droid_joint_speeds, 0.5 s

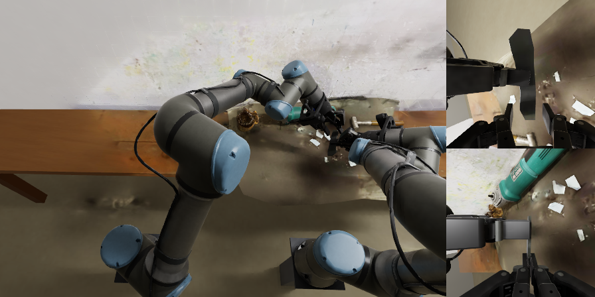R joints -112 -87 -136 -37 138 8, 390 -383 160, 39 63 -67, -26 -62 -74, 5. L joints -125 -128 -77 -52 49 -198, 440 -389 161, -26 -62 -74, 29 68 -67, 46. Camera -134 1 953, 52 3 -85, 3 -100 -1

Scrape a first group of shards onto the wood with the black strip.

[0.00, 0.00, 0.00, 0.00, 0.00, 0.00, 1.00, 0.05, 0.08, -0.01, -0.12, -0.01, 0.07, 0.42]
